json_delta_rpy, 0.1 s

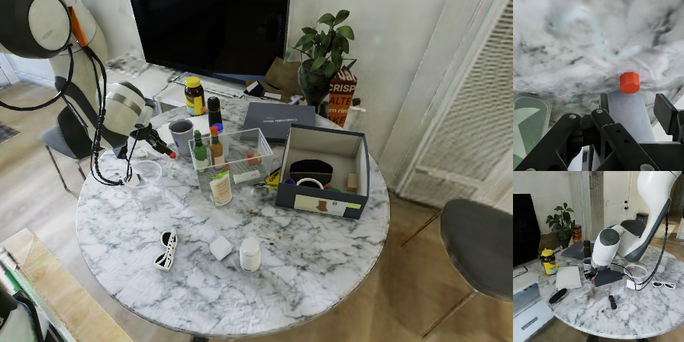R 591 278 52, 48 -16 -87, 30 95 0, 50. Camera 144 -467 731, 57 43 -70, 61 -79 2

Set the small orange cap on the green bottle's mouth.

{"arm": {"position": {"x": 2.3, "y": -0.7, "z": -3.7}}}
